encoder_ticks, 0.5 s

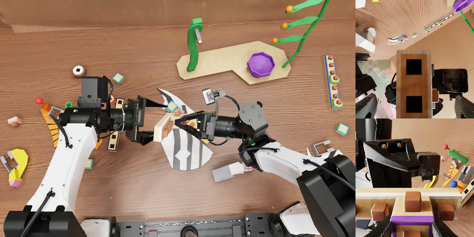R joints 26 92 30 57 -55 59, 278 28 221, 18 98 -2, 47 -10 -88, 31. L joints -4 83 59 -43 63 -80, 285 76 223, 9 -91 -41, 85 -15 50, 72. Camera 44 46 888, 34 -2 -94, -6 -100 0
2342,3090,2395,2700,1423,2723,31,2003,2997,2719,1554,2769,1134,72

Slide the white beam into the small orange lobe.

2340,3094,2399,2701,1421,2723,0,1986,2994,2702,1592,2762,1087,72
